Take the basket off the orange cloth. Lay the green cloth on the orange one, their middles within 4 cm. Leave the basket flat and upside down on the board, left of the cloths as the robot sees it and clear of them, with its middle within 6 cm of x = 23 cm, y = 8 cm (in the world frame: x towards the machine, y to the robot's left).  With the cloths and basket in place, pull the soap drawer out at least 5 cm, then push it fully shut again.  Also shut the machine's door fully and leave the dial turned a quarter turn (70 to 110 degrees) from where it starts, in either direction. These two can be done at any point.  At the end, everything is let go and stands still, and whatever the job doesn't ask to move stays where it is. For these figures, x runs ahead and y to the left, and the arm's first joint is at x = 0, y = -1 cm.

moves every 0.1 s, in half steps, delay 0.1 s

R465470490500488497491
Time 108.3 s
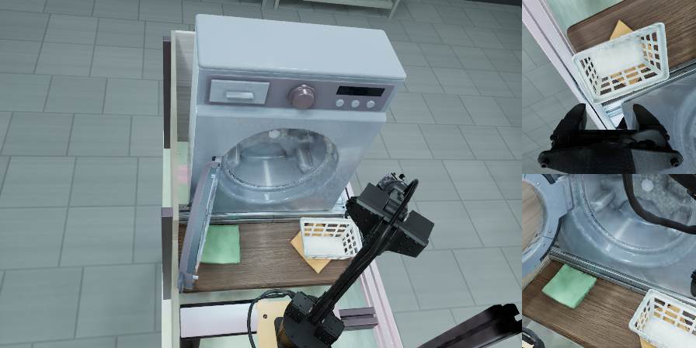C551 R590691374493598519404488526051

R429444479500480497491
R409424477502472494486
R406424477503472495490
R407426476502472497486
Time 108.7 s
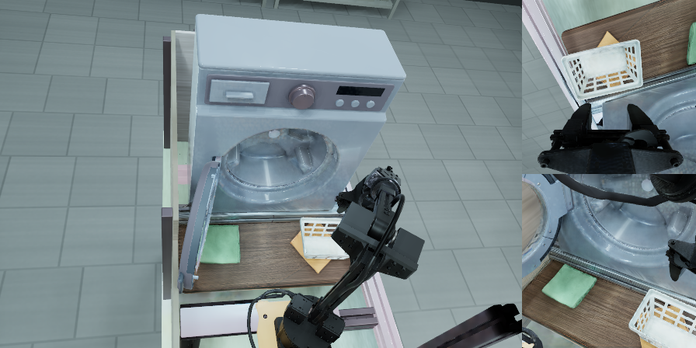C551 R578680370494598518401492511036

R408426474501472496491
R407426476502470494486
R406426477503470495491
R404428476502468497488
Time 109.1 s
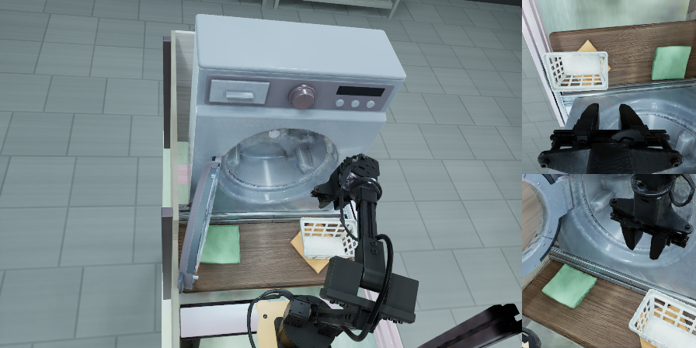C551 R561666364495599516400496492019

R402428475502466497492
R399432473504464498493
R396436470506462499500
R408448471504466501500
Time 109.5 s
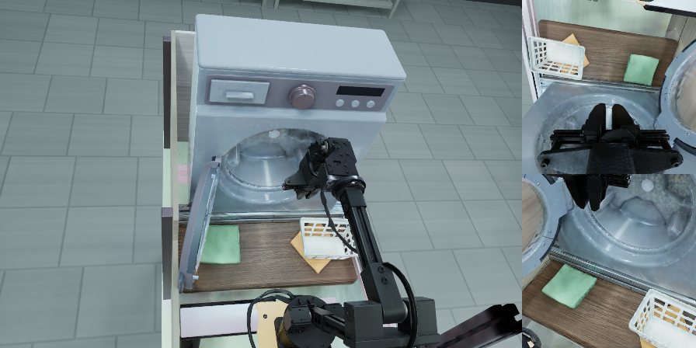C551 R543652358495598517404500471005

R419460472502470501500
R428468474502472501500
R453480484500482503500
R451484483500480503496
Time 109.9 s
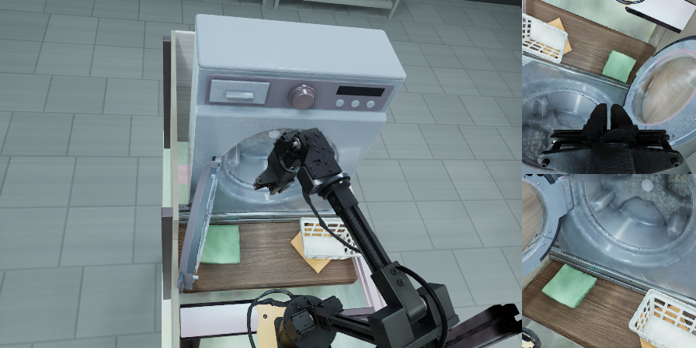C551 R529644354492598519412502452004

R439480476500476503500
R432478471500472503500
R430484475499474502500
R427486475499474502500
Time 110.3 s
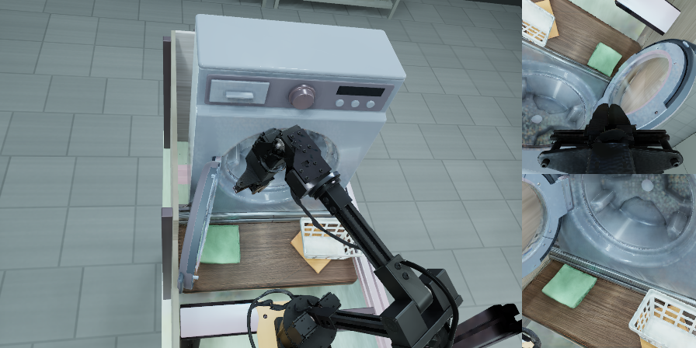C551 R519640349486597520421502439000

R426486477499472502500
R423492485500476500500
R420500492500480500500
R417504496497482500500
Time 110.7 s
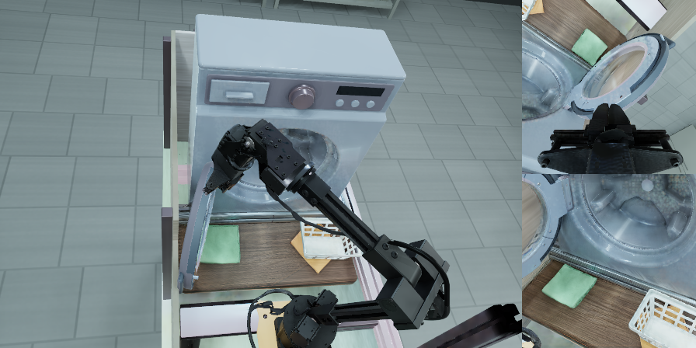C551 R506637346483597519432502427000

R445504498497488500500
R453524501499492502500
R449544503499492502500
R458542500497492500500
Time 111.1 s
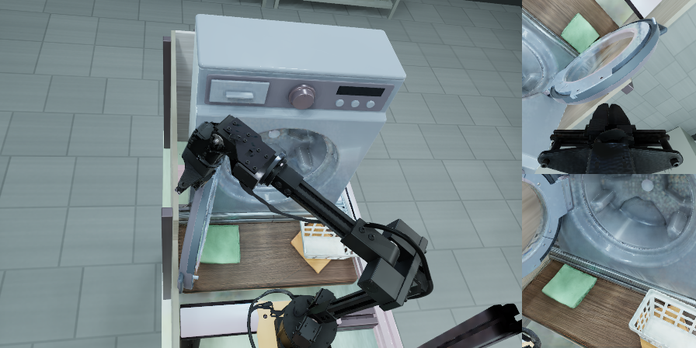C551 R495639347480596519438502421000

R499548494499500502500
R530556489501508506500
R527540490499508502500
R543512491503512507500
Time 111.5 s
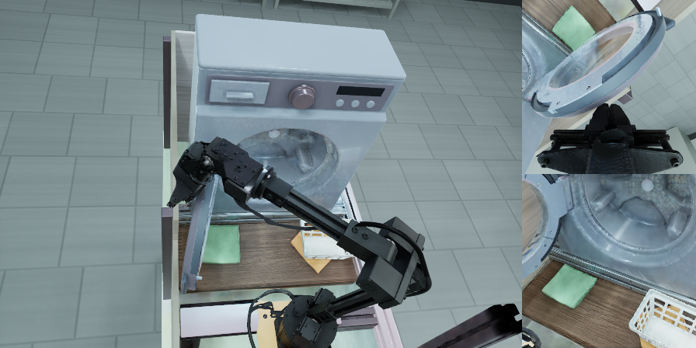C551 R494648346478595520440503420000

R561504494506520512500
R566502493506520509500
R566502500509522511500
R569502507511526515500
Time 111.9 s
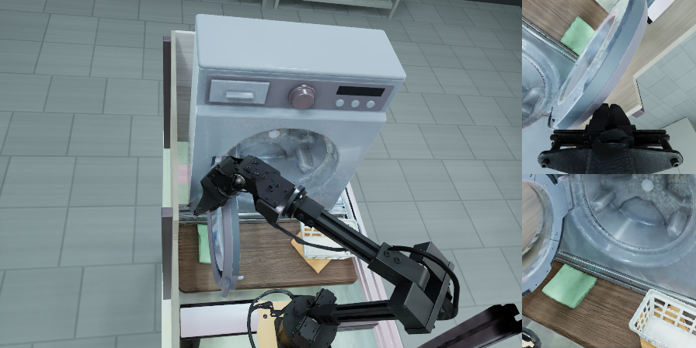C551 R504649345474593527432503426000

R564500506509524511500
R563500515511524513500
R566500525514526515500
R561502524511526513500
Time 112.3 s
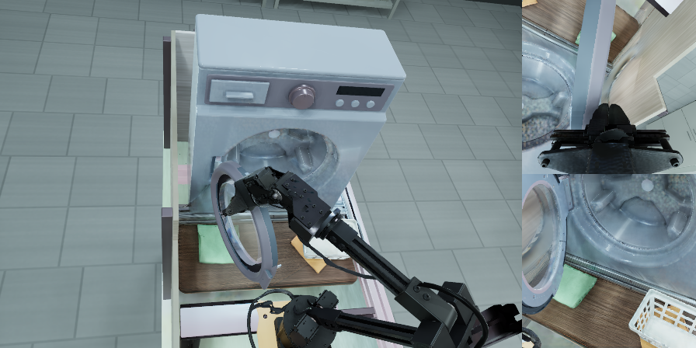C551 R517649347472587540422503437000

R557502530512524511500
R557502538514526512500
R553502535512526511500
R552502541512526511500
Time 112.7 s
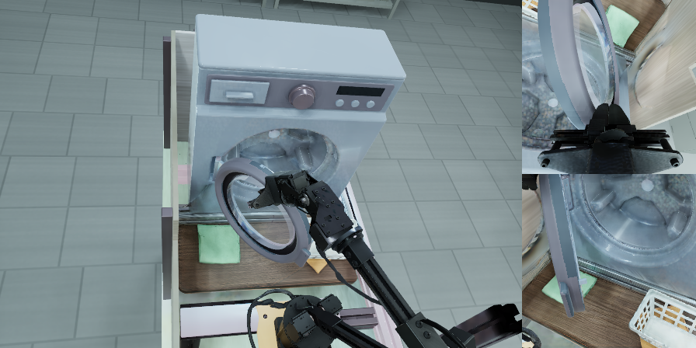C551 R528649354473581553414505449000

R551500553514528512500
R546500550512526511500
R541504553512526511500
R536506560513526509500
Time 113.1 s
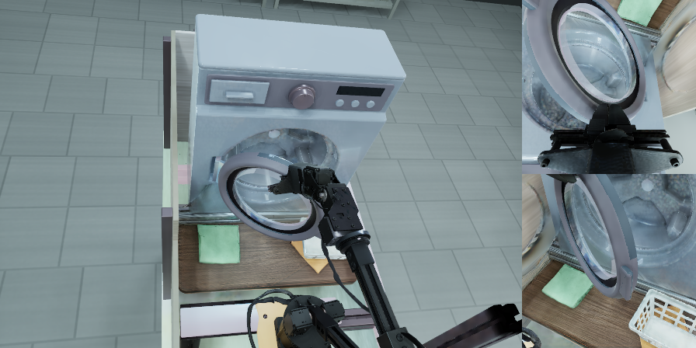C551 R537647362476571566408505462000

R531510554510522507500
R522508545507518507500
R514504542507516507500
R511504537505514506500
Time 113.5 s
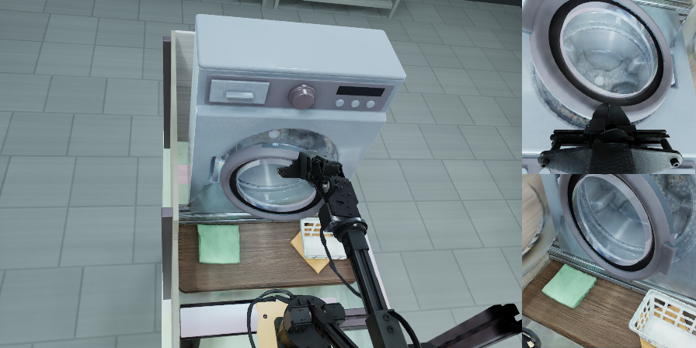C551 R542647372483563576404505474000

R508506527503512507500
R505504523501510506500
R505504523502508504500
R505502521502508504500
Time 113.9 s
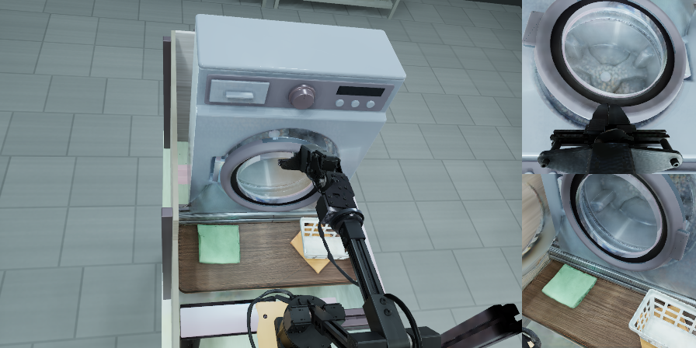C551 R543648377486560579402504479000

R503502520502508504500
R503500520502508504500
R502500518502506504500
R501500516502504504500
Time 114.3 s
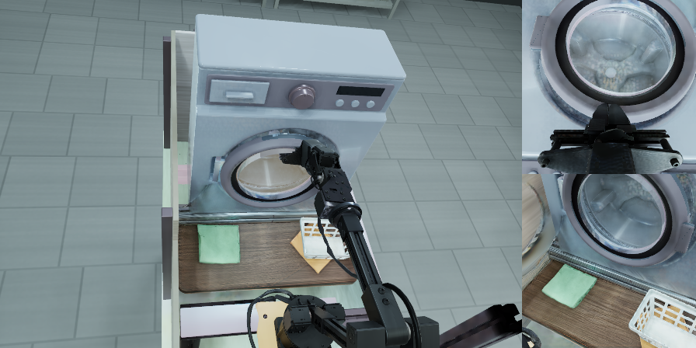C551 R544647380489558581401504484000

R500502510
R500502507
R500502507
R500502507
R500502507
R500502507
R499502504
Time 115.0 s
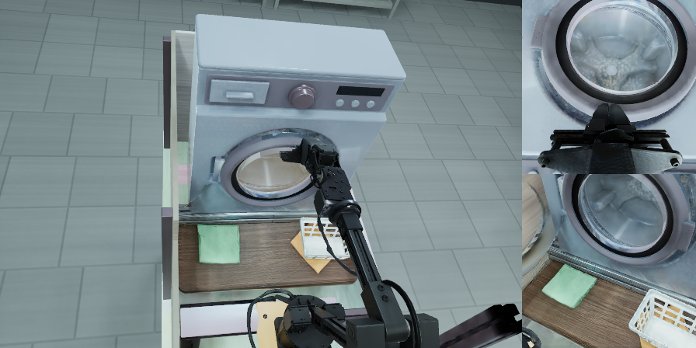C551 R544647381489557581401504484000

R501504506
R499504504
R513510478491492491522
R527516451485482480522
R525508461489490487517
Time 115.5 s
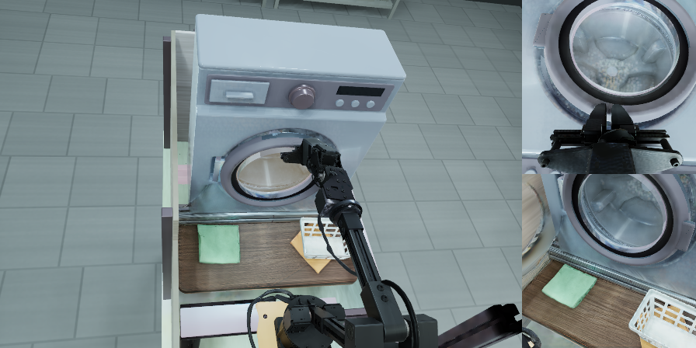C551 R545648379489560579403509479012

R525510468491490489513
R528526464483482478511
R537532465482482477509
R538536473482480477500
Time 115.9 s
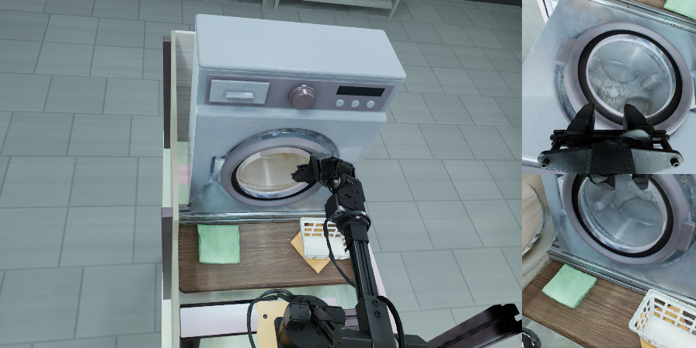C551 R551652373490569572408521467032

R538538481482480477500
R538542485481480479500
R535546485481480479500
R536548484479480478500
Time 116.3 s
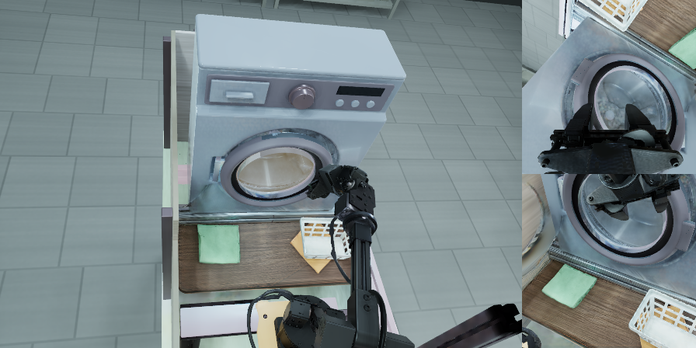C551 R558658370493577563420534450035

R536546484479480478500
R536546484479480478500
R536548484478478475500
R536548484478478475500
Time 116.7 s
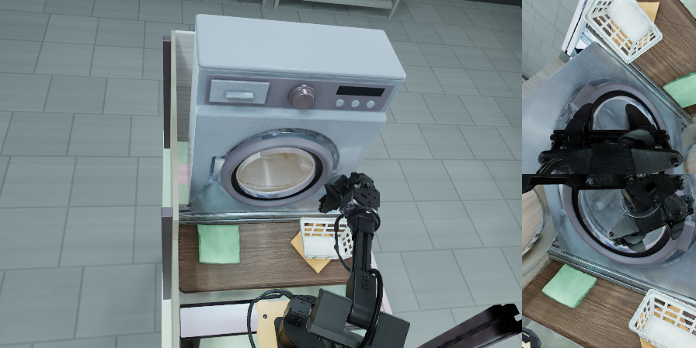C551 R566667368499585552436539434035

R533546484479478478500
R535544485480478476500
R535546485480478476500
R535546485480478476500
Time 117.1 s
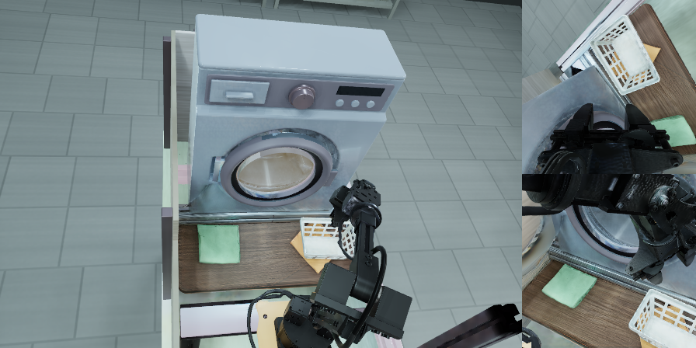C551 R573675366509591541456540420035

R532548483480478476500
R532548483480478476500
R527552482480478476500
R525554481480478476500
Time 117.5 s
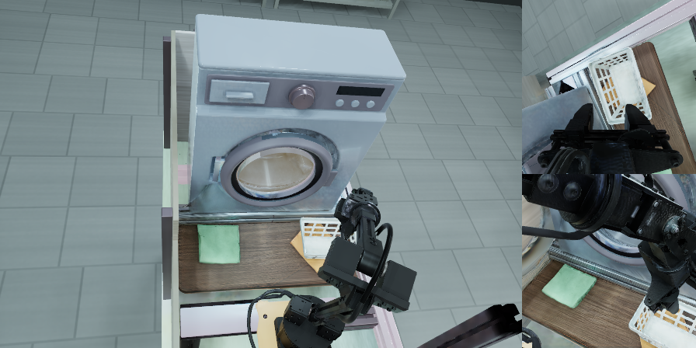C551 R580684364521592532478537410035

R518560478481480479500
R511558481484482481500
R503546482485488487500
R498538486489492492500
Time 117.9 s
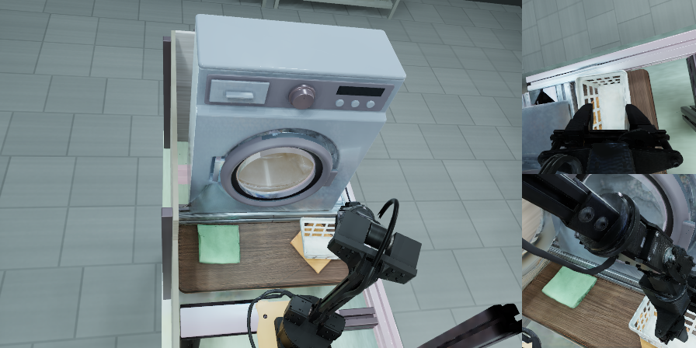C551 R585694361533591526496528404035

R494532491491490491500
R494530488492492494500
R494524491493492495500
R494520491493494495500
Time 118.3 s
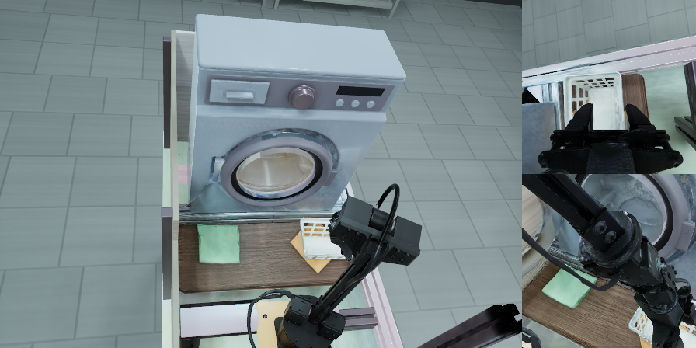C551 R585700360538590524503524403035

R495518494495496497500
R496518492495496497500
R496516492495496497500
R496514492495496497500
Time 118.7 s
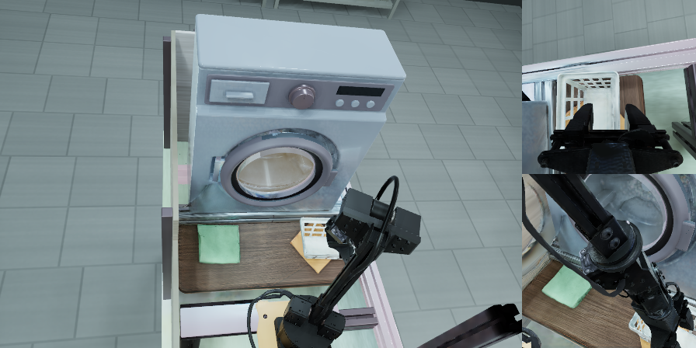C551 R585703360540589523507522403035

R496508495
R497504493
R498502496
R498500496
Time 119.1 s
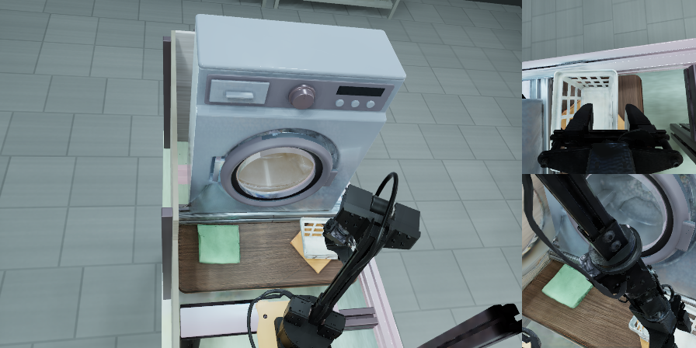C551 R585705359540589523509521403035

R498500496
R498500496
hold
hold
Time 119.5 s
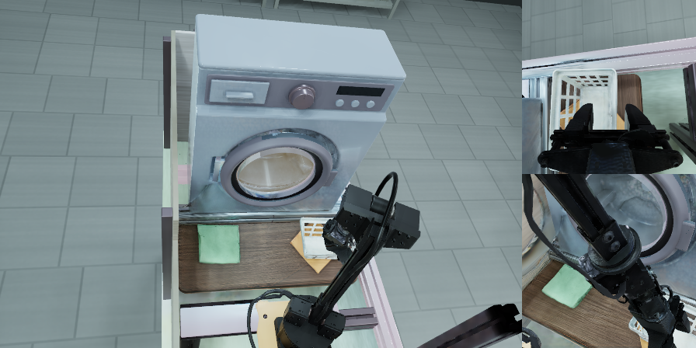C551 R585705359540589522509520403035

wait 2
R509522504
R517542510
R518548505
R520540507
R512522504499502502465
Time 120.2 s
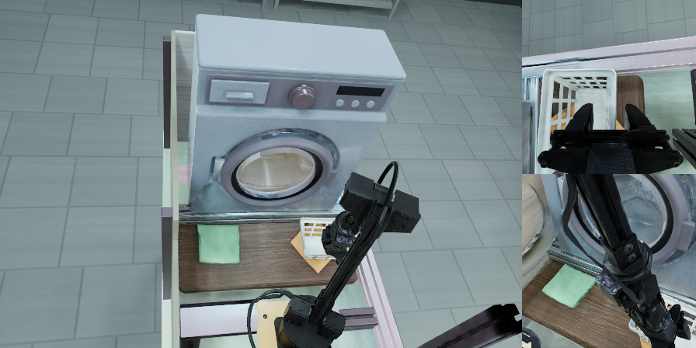C551 R586712360540589522511520403035

R507508500499502502465
R506500502500502500478
R503500502500502500494
R505500503501502498494
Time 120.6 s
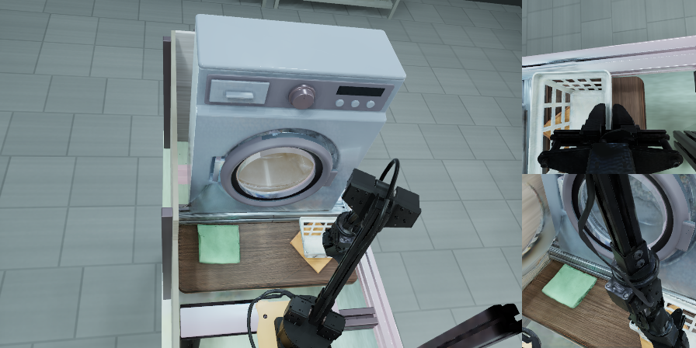C551 R587713360540589521510519402007

R505500503501502498494
R502484497
R501468491
R497452476
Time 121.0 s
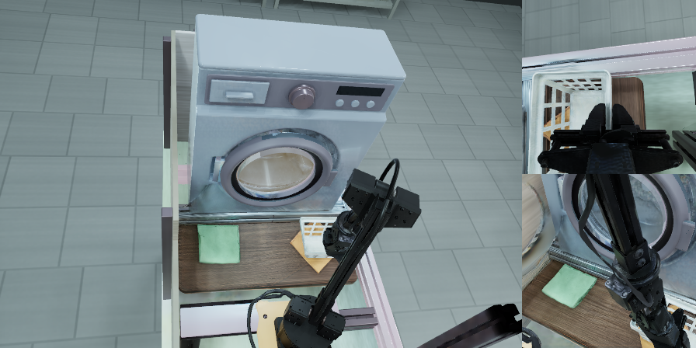C551 R588712360540589520510518402007

R497440463
R497458476
R500484493
hold
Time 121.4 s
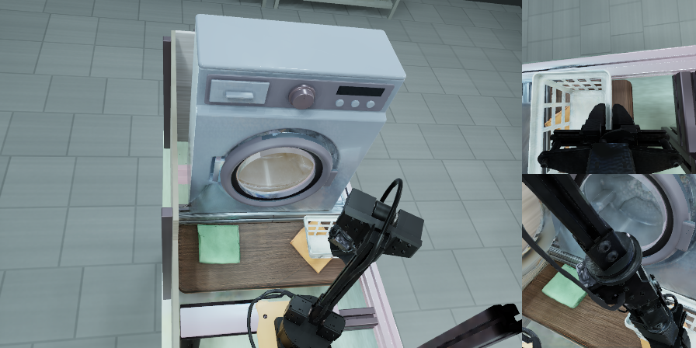C551 R587704355541589521510519402007

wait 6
R487496494493514503494
R476494488485528504494
R470492494480530503494
R470488501483528503494
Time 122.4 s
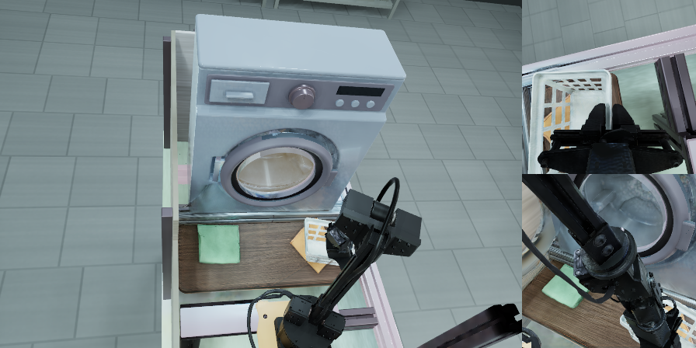C551 R584704351540591507493511401007

R470488501485526504494
R468492497482528505494
R468492500482528505494
R467492501483528507494
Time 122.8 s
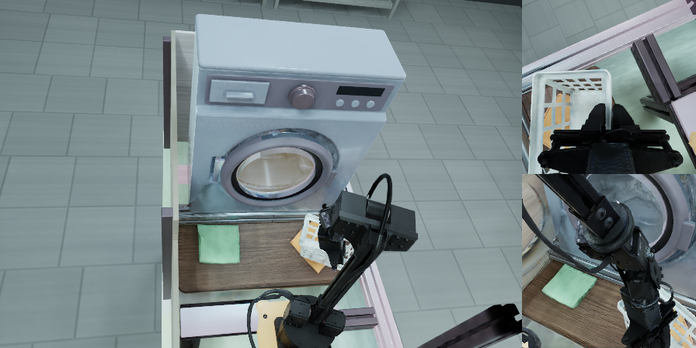C551 R579702350537592487470499405007

R466494500481528509494
R466494500483530510494
R463494501482530512494
R463494501482530514494
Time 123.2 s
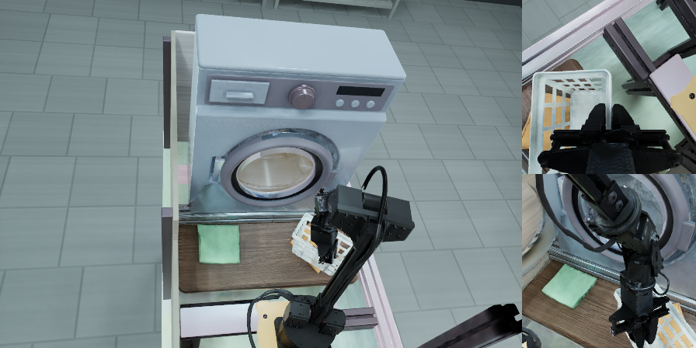C551 R572701349525592468451484415007

R463496503482528514494
R462494505481528516494
R460494504483530517494
R462494505485530518494
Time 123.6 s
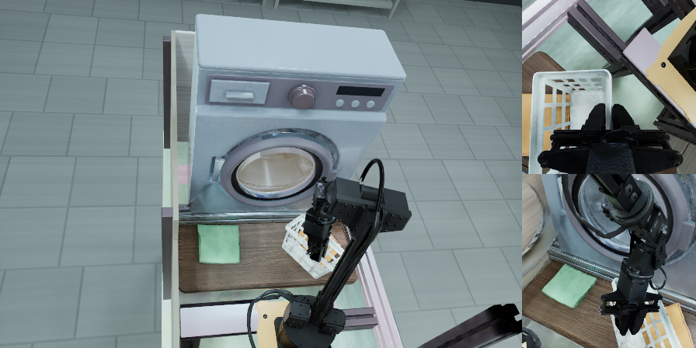C551 R565700349506588453436468430007

R462496505485528518494
R462496505483528520494
R462496505482528522494
R464496506484530523494
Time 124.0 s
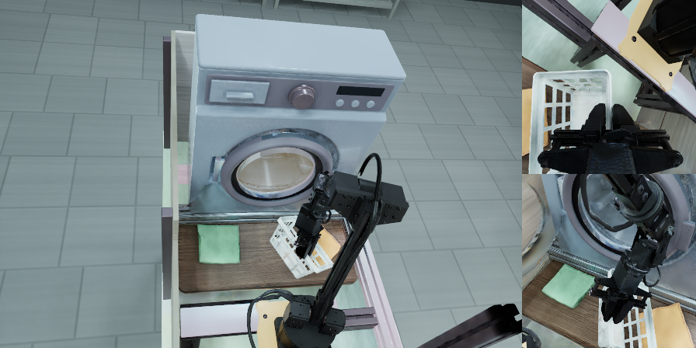C551 R556699350484582445430451448007

R463498508484528523494
R463498508484528523494
R461500509485526524494
R460502511486526527494
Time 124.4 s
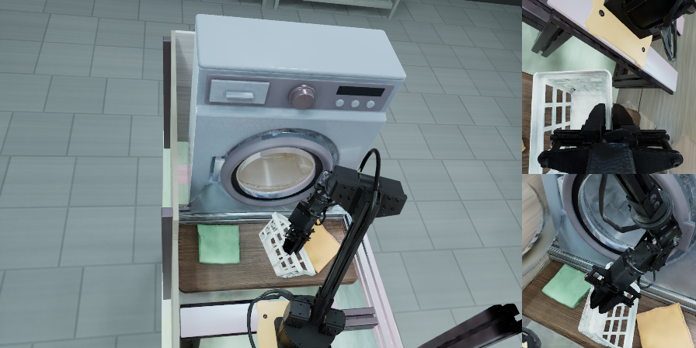C551 R549698351460571442430435469007

R459506513488524531494
R460508511490520532494
R477504505495510521494
R485510507498508513494
